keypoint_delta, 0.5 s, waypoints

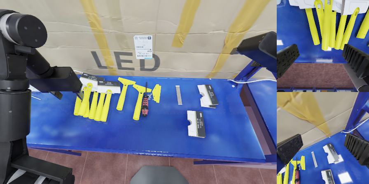R 357 321 322, 6 73 68, 87 30 -40, 79. L -280 419 237, 2 100 -1, 100 -2 -3, 80. Camera 559, -3 86 51, 100 3 0

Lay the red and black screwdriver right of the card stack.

R501499501496497502504501498 L591531513462499587464473563
